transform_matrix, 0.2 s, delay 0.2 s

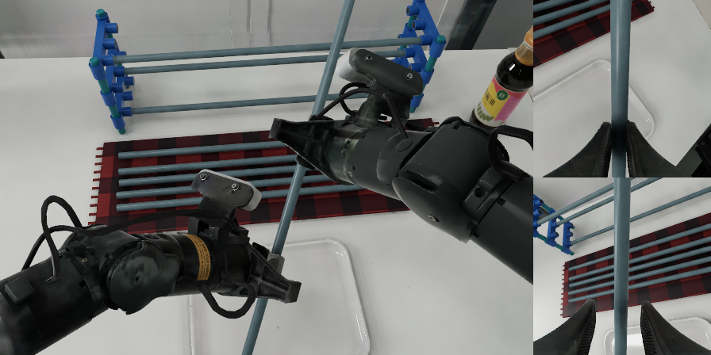R 330 -60 287, 65 31 -70, -5 -90 -44, 35. L 225 -3 193, 30 -59 -75, -54 -75 38, 12. Camera 11 12 717, 54 -3 -84, -3 -100 1
right matrix: 0.760 -0.050 0.648 0.330 -0.320 -0.896 0.306 -0.060 0.566 -0.440 -0.697 0.287; gripper: 0.035
left matrix: 0.787 -0.537 0.303 0.225 -0.287 -0.754 -0.590 -0.003 0.546 0.377 -0.748 0.193; gripper: 0.012

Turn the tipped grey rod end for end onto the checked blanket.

right matrix: 0.766 -0.060 0.640 0.340 -0.317 -0.901 0.295 -0.055 0.559 -0.429 -0.710 0.272; gripper: 0.022
left gripper: 0.000
